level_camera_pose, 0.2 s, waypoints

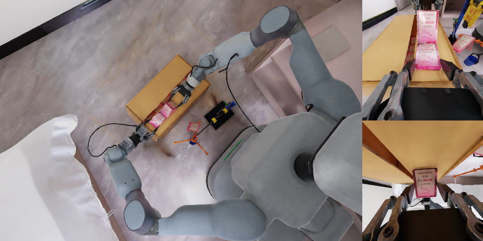R -45 1022 233, -61 53 -59, 70 2 -71, 58. L -155 1053 122, 58 52 63, 72 3 -69, 59. Camera 1285, 0 99 13, 100 0 0
R489756308439553441570502429058 L461763281558552563572503431059

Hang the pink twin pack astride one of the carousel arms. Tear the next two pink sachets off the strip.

R489756308439553441570502429076 L462764280558553562572502430058
